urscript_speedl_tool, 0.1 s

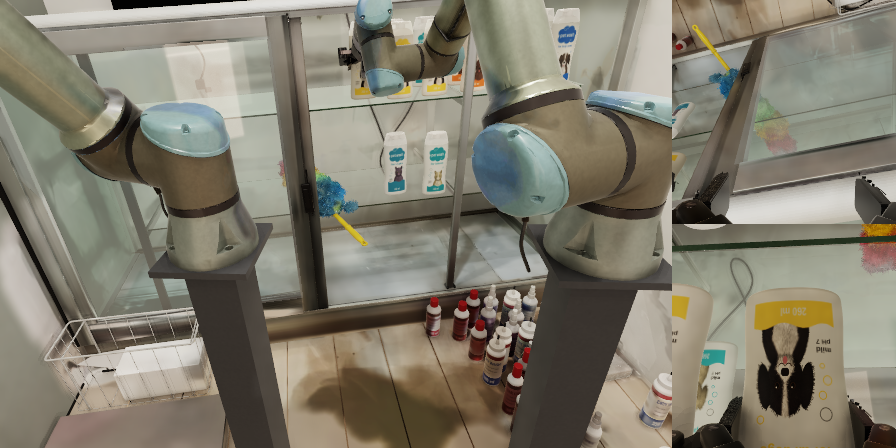R 64 170 1209, -5 45 89, -100 0 -5, 71. L -245 -48 978, 5 89 45, -99 -1 13, 88. Camera 1048, -3 48 87, 100 6 0

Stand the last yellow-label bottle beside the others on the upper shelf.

speedl(in_tool([0.028, 0.000, 0.016, 0.00, 0.00, 0.00]), a=5) # right
rq_move(81) # right
speedl(in_tool([0.000, 0.000, 0.000, 0.00, 0.00, 0.00]), a=5) # left
rq_move(0) # left
